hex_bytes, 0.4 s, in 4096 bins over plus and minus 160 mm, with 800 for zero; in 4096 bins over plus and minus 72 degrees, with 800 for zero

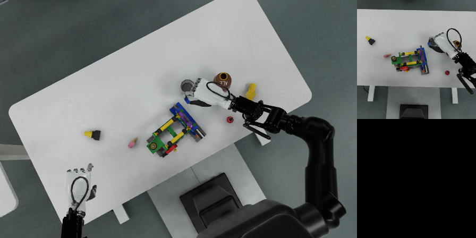R 37 1249 210, -78 49 -39, -62 -52 58, 18, tips -66 136 178, -68 171 195, -65 125 143, -84 131 131, -103 137 120. L -291 1140 -76, 31 93 21, -14 -18 97, 62, tips 37 100 195, 39 192 208, 45 124 155, 66 127 146, 87 134 139. Camera 1395, 0 99 11, 100 0 0

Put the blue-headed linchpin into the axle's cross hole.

81B81582C82C79A833FFF80080080080080080080080080080080080080080080080080080080080080049C800800800800800800800800800800800800800800800
